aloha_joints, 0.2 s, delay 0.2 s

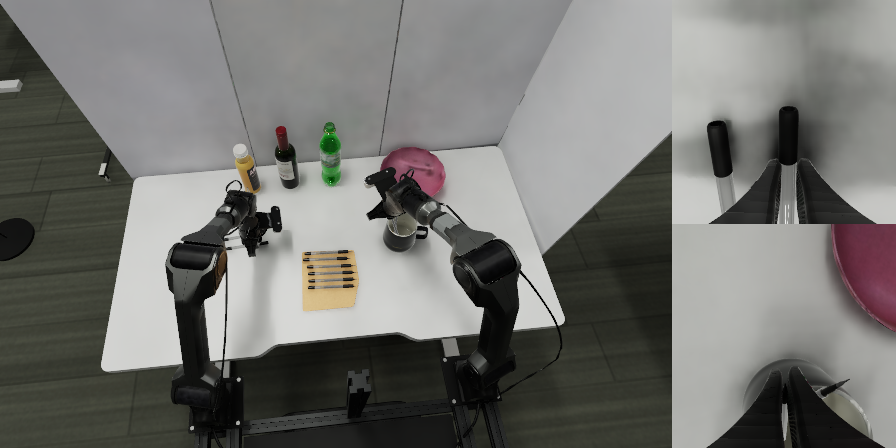R joints 25 113 -81 -14 45 11, 430 -157 118, 38 2 -92, 31 -94 11, 3. L joints -13 126 -87 4 54 70, 412 229 14, -1 5 -100, -100 -9 0, 8. Camera -133 16 1063, 49 -2 -87, -8 -100 -2
[-0.220, 2.200, -1.521, 0.072, 0.951, 1.226, 0.08, 0.431, 1.965, -1.416, -0.236, 0.789, 0.193, 0.02]

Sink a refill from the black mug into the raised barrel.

[-0.337, 1.770, -1.029, 0.152, 0.463, 0.661, 0.00, 0.438, 2.003, -1.756, -0.175, 1.073, 0.105, 0.00]
